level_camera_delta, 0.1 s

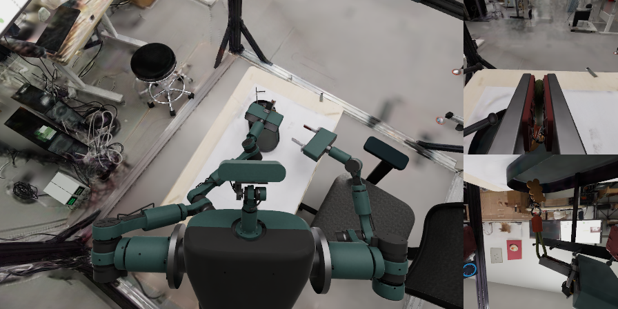R 314 1060 471, -71 29 65, -68 -1 -73, 85. L 177 979 588, 44 31 84, 89 -1 -46, 4. Camera 1185, -1 95 33, 100 1 0

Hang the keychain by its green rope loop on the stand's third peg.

R500496502501500500501 L499498511501499500496
